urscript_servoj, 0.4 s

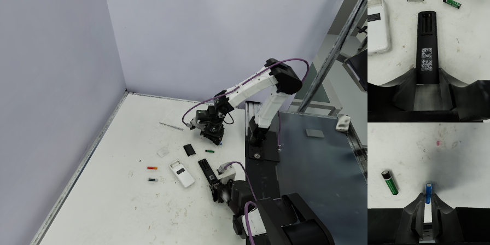R joints 12 81 41 -45 6 17, 190 -268 20, 11 -8 -99, -7 -99 7, 9. L joints -68 103 23 58 -10 -5, 173 -44 19, 50 -77 -38, -83 -55 1, 40. Camera 234 381 826, 12 -67 -73, -98 -19 1
servoj([0.2174, 1.4144, 0.7159, -0.7878, 0.1043, 0.2949]) # right
rq_move(230) # right
servoj([-1.1832, 1.8047, 0.3999, 1.0043, -0.1758, -0.0957]) # left
rq_move(141) # left

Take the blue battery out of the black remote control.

servoj([0.2127, 1.3976, 0.7045, -0.6472, 0.0652, 0.2112]) # right
rq_move(255) # right
servoj([-1.1715, 1.8187, 0.3879, 0.9310, -0.1991, -0.0998]) # left
rq_move(199) # left
